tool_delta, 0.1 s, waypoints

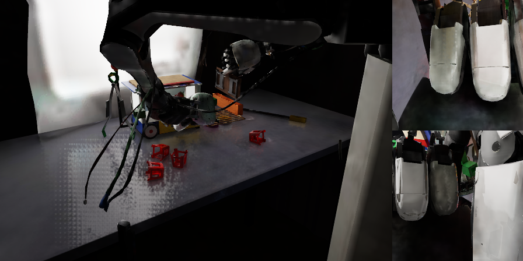R 112 260 1133, -34 91 21, 82 18 55, 3, tips 41 84 64, 42 55 69, 27 74 5, 41 73 -7, 56 69 -19. L -30 374 946, -18 91 36, 89 0 45, 31, tips 34 -102 74, 36 -45 76, 19 -74 13, 33 -75 -3, 47 -74 -14. Camera 412, 0 38 92, 100 0 0

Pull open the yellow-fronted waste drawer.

R500499500499501501497t500500500 L504493503500501499506t500501500i500499500
